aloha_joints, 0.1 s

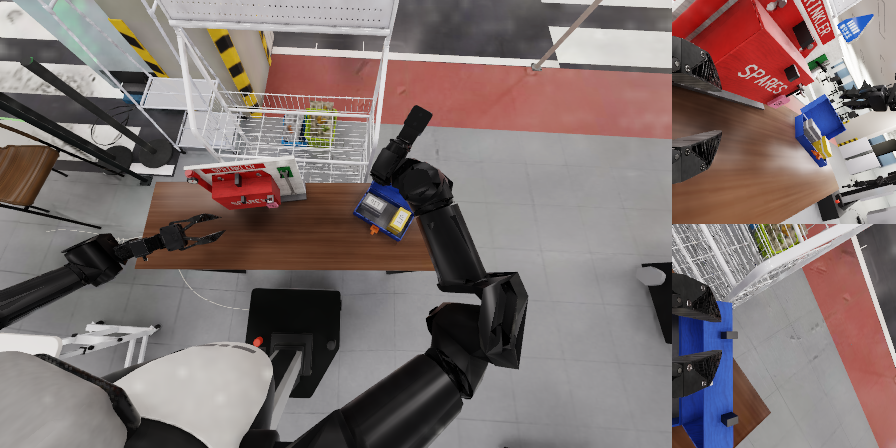R joints -59 -59 55 -83 -125 34 -68, 604 -440 250, 49 -30 -82, -53 -85 0, 31. L joints -39 68 -87 -87 27 -41 -14, 416 149 149, 39 -88 -26, -87 -26 -41, 43. Camera 240 -253 854, 26 0 -97, 2 -100 0
[-0.687, 1.182, -1.512, -1.514, 0.478, -0.714, -0.243, 0.44, -1.038, -1.022, 0.964, -1.453, -2.177, 0.598, -1.188, 0.31]

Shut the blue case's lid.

[-0.687, 1.182, -1.512, -1.514, 0.478, -0.714, -0.243, 0.44, -1.035, -1.018, 0.966, -1.450, -2.174, 0.594, -1.190, 0.31]
